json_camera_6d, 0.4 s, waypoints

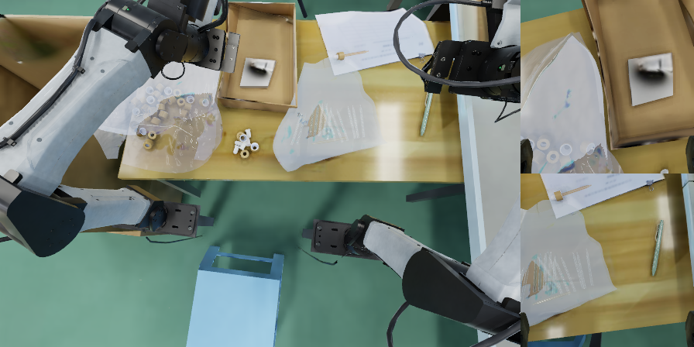R 314 -156 439, 6 -30 95, 99 12 -2, 98. L -106 -257 563, 12 -37 92, 97 24 -3, 98. Camera 715, 0 -19 -98
{"right": {"position": [0.314, -0.156, 0.439], "rotation": [0.111, -0.946, -0.305, 0.992, 0.123, -0.020], "gripper": 0.098}, "left": {"position": [-0.106, -0.257, 0.563], "rotation": [0.209, -0.899, -0.384, 0.971, 0.237, -0.029], "gripper": 0.098}}

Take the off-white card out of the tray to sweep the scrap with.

{"right": {"position": [0.314, -0.156, 0.439], "rotation": [0.111, -0.946, -0.305, 0.992, 0.123, -0.020], "gripper": 0.098}, "left": {"position": [-0.022, -0.279, 0.719], "rotation": [0.152, -0.804, -0.575, 0.977, 0.209, -0.033], "gripper": 0.098}}
